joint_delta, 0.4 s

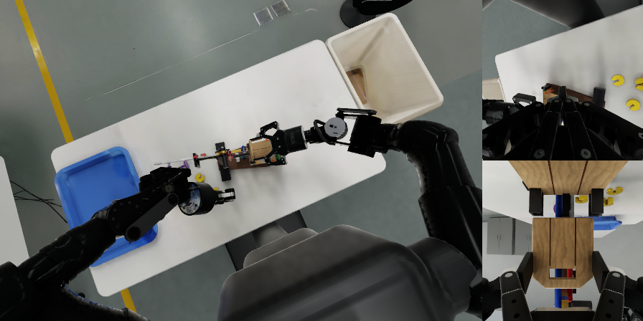R joints 52 -19 -23 52 73 34 -30, 344 -34 140, 14 90 -41, -99 15 -1, 63. L joints -105 29 38 -106 8 -28 8, 224 88 237, -19 -48 -86, 10 86 -50, 0. Camera 235 51 926, 11 -4 -99, -33 -94 0

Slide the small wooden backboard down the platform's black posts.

R466538506427512521470460
